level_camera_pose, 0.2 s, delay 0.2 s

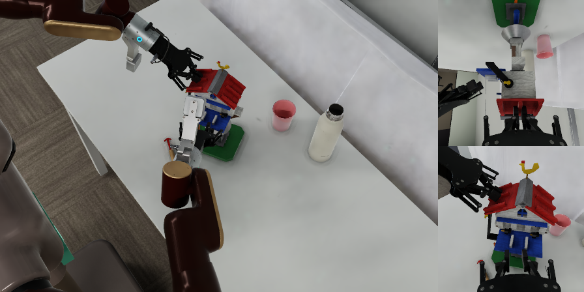R -41 994 613, 18 48 86, 98 0 -20, 22. L -54 943 726, 76 56 -32, 39 -1 92, 5. Camera 1218, 0 87 49, 100 0 0
R490748403518548586598500480022 L487736431576556468539499592005

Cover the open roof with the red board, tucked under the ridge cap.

R490748403518549586598500480023 L488735431577555468539499592000
